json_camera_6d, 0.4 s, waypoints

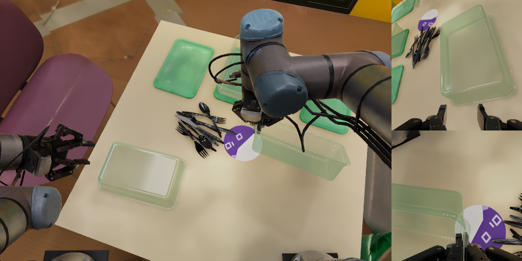R 166 -8 718, 16 58 80, -93 -19 32, 3. L -292 60 716, 55 8 83, -31 95 11, 45. Camera 769, 0 -42 -91
{"right": {"position": [0.166, -0.008, 0.718], "rotation": [-0.337, 0.793, -0.507, -0.927, -0.186, 0.324], "gripper": 0.003}, "left": {"position": [-0.292, 0.060, 0.716], "rotation": [0.779, 0.318, -0.541, -0.307, 0.945, 0.113], "gripper": 0.045}}

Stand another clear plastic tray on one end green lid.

{"right": {"position": [0.275, -0.129, 0.781], "rotation": [-0.777, 0.610, -0.155, -0.542, -0.525, 0.656], "gripper": 0.000}, "left": {"position": [-0.292, 0.061, 0.716], "rotation": [0.780, 0.319, -0.538, -0.309, 0.944, 0.112], "gripper": 0.046}}
